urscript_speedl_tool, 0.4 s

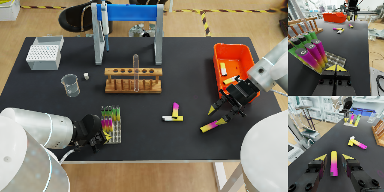R 275 805 550, -67 65 -36, -46 1 89, 42. L -124 839 481, 63 71 32, 44 1 -90, 0. Camera 859, 1 78 63, 100 -1 0

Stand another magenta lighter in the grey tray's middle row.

speedl(in_tool([0.000, 0.001, -0.001, 0.00, 0.00, -0.01]), a=5) # right
rq_move(128) # right
speedl(in_tool([0.000, 0.000, 0.000, 0.00, 0.00, 0.00]), a=5) # left
rq_move(255) # left
